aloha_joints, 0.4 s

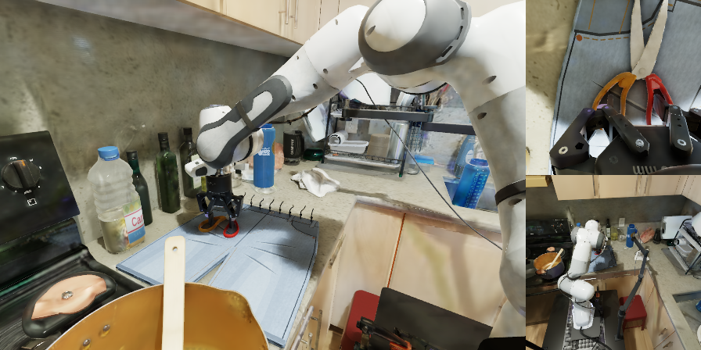R joints -32 34 22 -99 -16 129 -110, 648 -150 26, -1 1 -100, -96 -27 1, 61. Camera 201 372 432, 47 -81 -34, -86 -51 1
[-0.563, 0.588, 0.383, -1.722, -0.274, 2.245, -1.917, 0.70]

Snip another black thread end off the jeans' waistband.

[-0.577, 0.597, 0.380, -1.709, -0.277, 2.257, -1.920, 0.71]
